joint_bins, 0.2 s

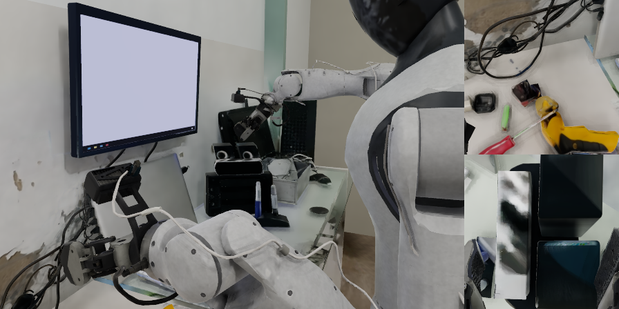R joints -112 25 118 -83 20 -27 44, 535 -405 276, 59 37 -72, 54 -84 0, 93. L joints 84 -84 -122 -127 50 -31 -63, 459 342 219, 93 -27 -26, -27 -96 1, 120. Camera 73 728 477, 39 -90 -21, -92 -40 0

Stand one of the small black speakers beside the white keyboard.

122 134 129 137 131 123 128 198 128 128 128 128 128 128 128 255
